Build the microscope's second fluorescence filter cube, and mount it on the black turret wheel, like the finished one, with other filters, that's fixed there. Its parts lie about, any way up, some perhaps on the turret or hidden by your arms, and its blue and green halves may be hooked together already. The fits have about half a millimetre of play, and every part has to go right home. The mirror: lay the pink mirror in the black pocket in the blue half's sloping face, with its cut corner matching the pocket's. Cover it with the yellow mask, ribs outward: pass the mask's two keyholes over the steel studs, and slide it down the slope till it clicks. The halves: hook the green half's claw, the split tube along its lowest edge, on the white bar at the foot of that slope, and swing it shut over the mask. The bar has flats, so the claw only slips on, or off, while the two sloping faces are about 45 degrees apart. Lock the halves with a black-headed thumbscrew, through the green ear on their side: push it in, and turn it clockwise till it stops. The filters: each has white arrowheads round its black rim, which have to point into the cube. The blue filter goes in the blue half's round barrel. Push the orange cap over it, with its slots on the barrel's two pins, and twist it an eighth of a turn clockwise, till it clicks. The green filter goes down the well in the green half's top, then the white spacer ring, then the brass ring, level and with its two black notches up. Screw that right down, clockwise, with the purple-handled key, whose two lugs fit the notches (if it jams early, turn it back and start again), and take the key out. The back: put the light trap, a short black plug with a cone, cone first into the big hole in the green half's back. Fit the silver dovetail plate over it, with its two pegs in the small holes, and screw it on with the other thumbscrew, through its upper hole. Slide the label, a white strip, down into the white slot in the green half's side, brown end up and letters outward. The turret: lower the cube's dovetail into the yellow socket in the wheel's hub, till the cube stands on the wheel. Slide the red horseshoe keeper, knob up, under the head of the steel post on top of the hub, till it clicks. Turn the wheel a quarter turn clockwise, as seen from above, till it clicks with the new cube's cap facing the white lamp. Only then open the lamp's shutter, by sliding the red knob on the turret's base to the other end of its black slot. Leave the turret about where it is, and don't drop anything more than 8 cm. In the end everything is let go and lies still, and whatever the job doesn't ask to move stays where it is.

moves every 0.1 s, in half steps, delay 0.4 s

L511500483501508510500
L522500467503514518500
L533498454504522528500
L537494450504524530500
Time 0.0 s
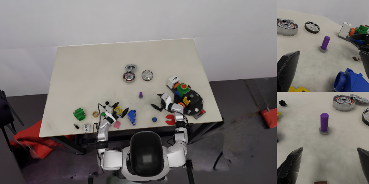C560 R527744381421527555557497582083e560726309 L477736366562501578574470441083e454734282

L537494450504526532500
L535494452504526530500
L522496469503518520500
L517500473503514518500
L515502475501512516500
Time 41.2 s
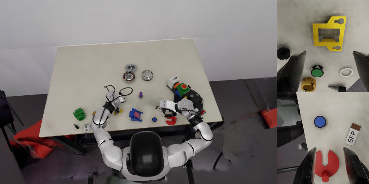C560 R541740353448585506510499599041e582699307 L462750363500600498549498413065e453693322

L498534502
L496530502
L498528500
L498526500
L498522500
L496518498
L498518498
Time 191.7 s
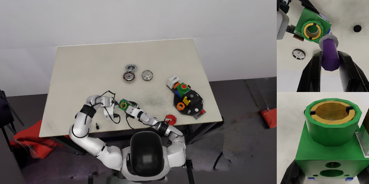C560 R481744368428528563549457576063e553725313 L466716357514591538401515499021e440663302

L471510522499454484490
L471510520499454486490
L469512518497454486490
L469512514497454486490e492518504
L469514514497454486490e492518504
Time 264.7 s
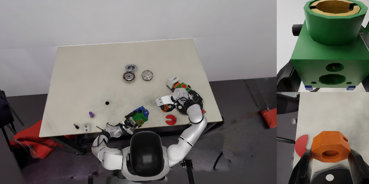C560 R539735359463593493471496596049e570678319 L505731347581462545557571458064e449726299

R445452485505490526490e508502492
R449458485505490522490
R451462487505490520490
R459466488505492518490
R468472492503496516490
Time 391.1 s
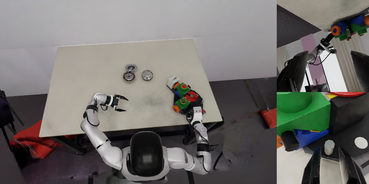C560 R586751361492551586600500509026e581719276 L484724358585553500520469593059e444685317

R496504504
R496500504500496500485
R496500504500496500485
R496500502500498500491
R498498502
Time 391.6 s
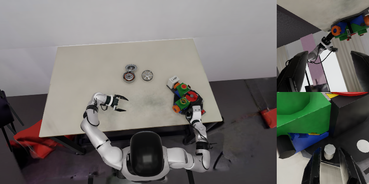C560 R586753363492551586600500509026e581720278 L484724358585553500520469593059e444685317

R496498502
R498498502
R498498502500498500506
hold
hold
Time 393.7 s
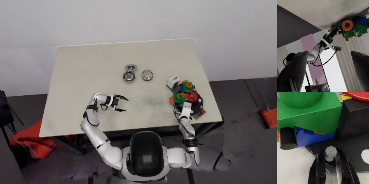C560 R576753369517551584598499481015e572729284 L484724358585553500520469593059e444685317

R479498527500518500500
R481498527500516500500
R483498527500516498500
R484498529502518498500
R486498531502518498500
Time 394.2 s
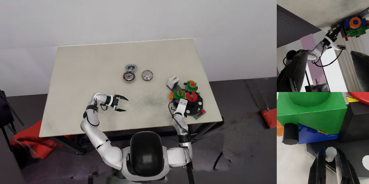C560 R572753374530551580594499465014e565732291 L484724358585553500520469593059e444685317

R488498531502518500500
R490498532500518498500
R492498532502518498500
R494498530502516498500
R495498520502510498500
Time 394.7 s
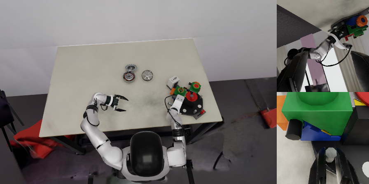C560 R570752380543551574587499451014e557732300 L484724358585553500520469593059e444685317

R495498518500508498500
R495498518500508498500
R497498520500510498500
R497498516502508498500
R497498514502510498500
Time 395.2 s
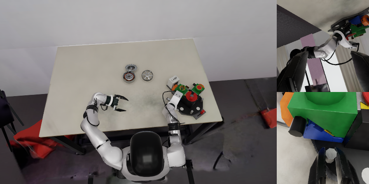C560 R570752385551551569580499441014e552730307 L484724358585553500520469593059e444685317

R497496516502512498500
R497498512500510498500
R496498508
R496496504
R494496502
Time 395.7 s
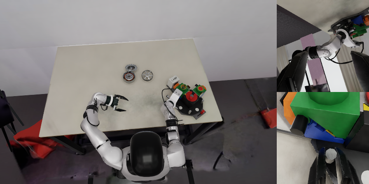C560 R570752388557551564574499433015e549727312 L484724358585553500520469593059e444685317

R494496504
R494496504
R494496504
R494496502
R496496502
R496496502
R498498502
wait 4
R500500500
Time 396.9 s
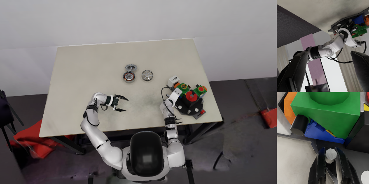C560 R571752389559551562573499431015e548726313 L484724358585553500520469593059e444685317

R500500500500500500516
R500500500500500500516
R500502498498500502510
hold
hold
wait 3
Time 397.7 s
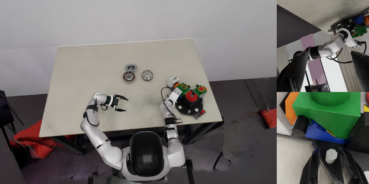C560 R570752389559551563573499432029e548726313 L484724358585553500520469593059e444685317

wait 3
R496496494
R491490487
R483486481
R475484477
R476472471500502502500
R480460467
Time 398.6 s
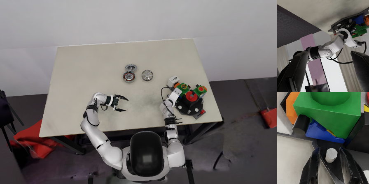C560 R570751388559551562573499432029e548727313 L484724358585553500520469593059e444685317

R508440456496504506500
R533426446492506508500
R555434447491508510500
R559450451491508512500
R558462457491508512500e505490514
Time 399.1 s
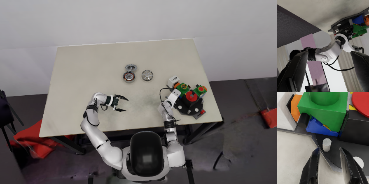C560 R567744382560551561572499431029e548729310 L484724358585553500520469593059e444685317

R563476455491508512500e501490514
R569492452489510511500
R573500450489510511500
R569512454489510511500
R565526455491508512500
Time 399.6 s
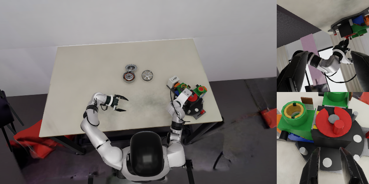C560 R579731372560559555567500426029e552728310 L484724358585553500520469593059e444685317

R562534457489508511500
R554540467491506512500
R543540478493504510500
R535540484494502508500
R531532488496504506500
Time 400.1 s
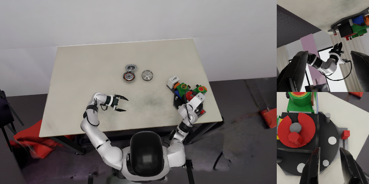C560 R595733361560566545560499420029e557726310 L484724358585553500520469593059e444685317

R525528489496504504500
R514518493
R512516497
R514516499
R516518499498502502500
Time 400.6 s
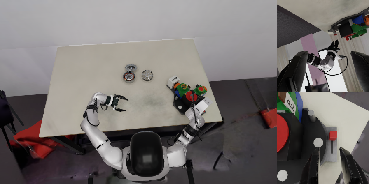C560 R602740358557570542559500419029e563727306 L484724358585553500520469593059e444685317

R514518499
R514520499
R514518499
R512514497
R508508496
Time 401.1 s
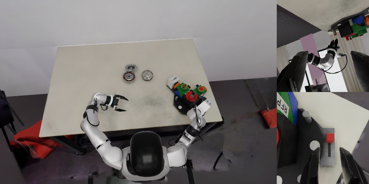C560 R605742358557571541559500419029e564727305 L484724358585553500520469593059e444685317

R506506494
R504506494
R504504494
R504506494
R504504496
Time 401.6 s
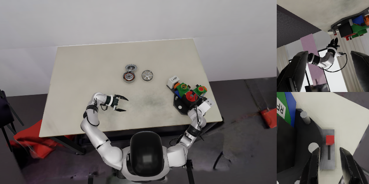C560 R606744359557571541559500419029e565726304 L484724358585553500520469593059e444685317

R502502498
hold
hold
hold
R504518504498500502500
R508532508
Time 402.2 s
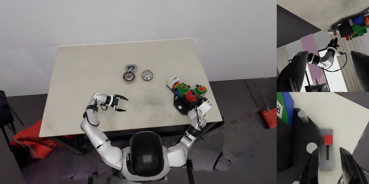C560 R606744358557572540558500419029e566727304 L484724358585553500520469593059e444685317

R510534509
R512526509
R513520511
R516518509
R512516507
R510512507
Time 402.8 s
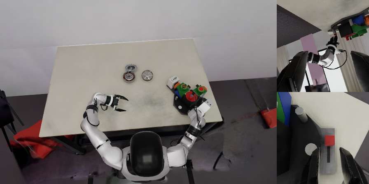C560 R607749360556573540559499419029e566726303 L484724358585553500520469593059e444685317

R510510507
R512510507
R512508509
R508502508
R504498504
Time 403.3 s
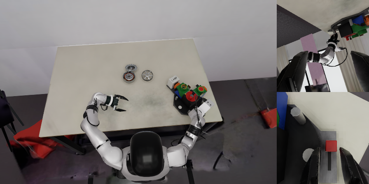C560 R610753361556573539559499419029e568726303 L484724358585553500520469593059e444685317

R502496502502500500476
R502496502502500500476
R502496502502500500487
R500496504502500500491
R502496504502500500491
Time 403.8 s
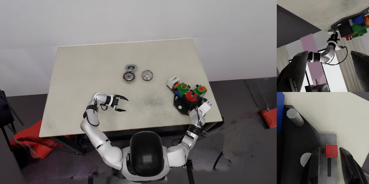C560 R611755362556573539559499419018e568725303 L484724358585553500520469593059e444685317

R502496502502500500491
R500496502
R500496502
R500496502
R500496502
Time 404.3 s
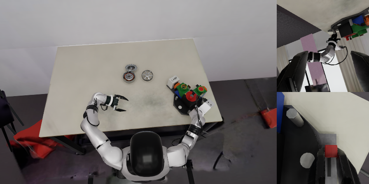C560 R611755362556573539559499419016e568725303 L484724358585553500520469593059e444685317

R502496502
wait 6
R494498498
R488498493
R483498489
R481498487
R481498487
R481498489
R486498491
R488498493
R486498491
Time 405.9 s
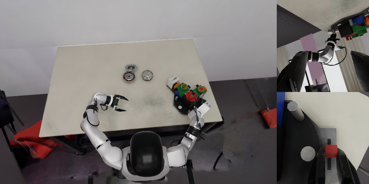C560 R608755360556573540559499419016e566727302 L484724358585553500520469593059e444685317

R486498491
R486496493
R488496493
R492496496
R494496498
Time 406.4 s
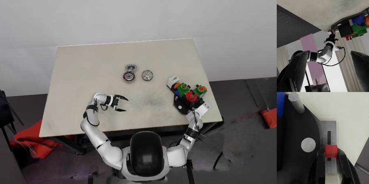C560 R605755358556573540559499419016e565729300 L484724358585553500520469593059e444685317

R496496500
hold
hold
hold
hold
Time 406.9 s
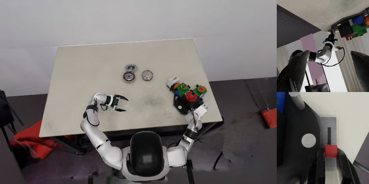C560 R604755357556573539558499419016e564730299 L484724358585553500520469593059e444685317

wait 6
R498498500500500498514
R498498500500500498513
R498502498498500500510
R496512494
R494512494
R496510496
R496506498
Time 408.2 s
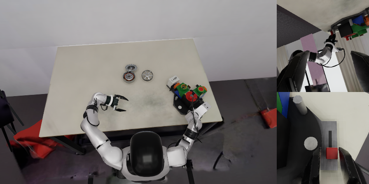C560 R604753358557571541558500418027e564730299 L484724358585553500520469593059e444685317

R498506498
R498504498
hold
hold
hold
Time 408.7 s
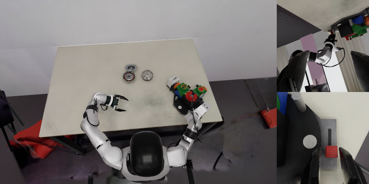C560 R604754357557572540558499419028e564730299 L484724358585553500520469593059e444685317

hold
R496494498
R492490494
R488482491
R489478489
R485476487
R483472489
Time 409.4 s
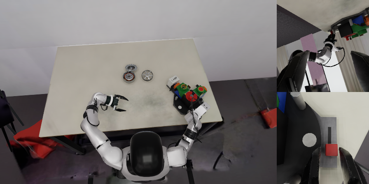C560 R603754357556573539558498419028e563730299 L484724358585553500520469593059e444685317

R495458490
R509446490
R530442492
R544446492
R550458495
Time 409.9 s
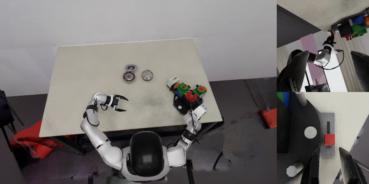C560 R600750354556573539558498419028e561731300 L484724358585553500520469593059e444685317

R544468496e548468497
R536478498e545472488
R528482504
R510494507
R504496504
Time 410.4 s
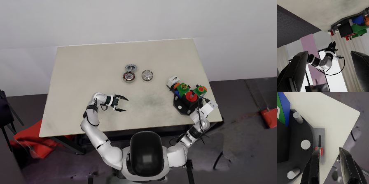C560 R609737352558572539558498418028e567725304 L484724358585553500520469593059e444685317

R500496502
R502496502
R502496502
R502496502
hold
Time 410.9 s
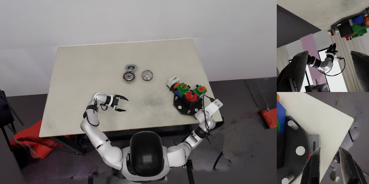C560 R612736352557573539558498419028e572722303 L484724358585553500520469593059e444685317

hold
hold
hold
hold
hold
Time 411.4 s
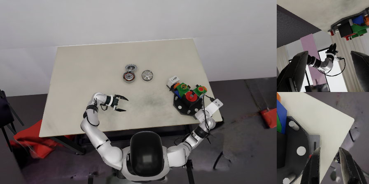C560 R612735352557573539558498419028e572722303 L484724358585553500520469593059e444685317

hold
hold
hold
hold
hold
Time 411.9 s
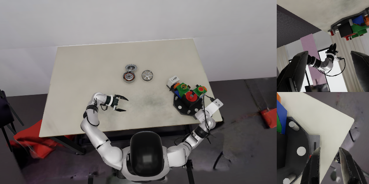C560 R612735352557573539558499419028e572722303 L484724358585553500520469593059e444685317

hold
hold
hold
hold
hold
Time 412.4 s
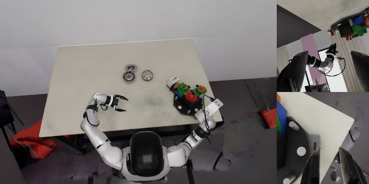C560 R612735352557573539558499419028e572722303 L484724358585553500520469593059e444685317

done
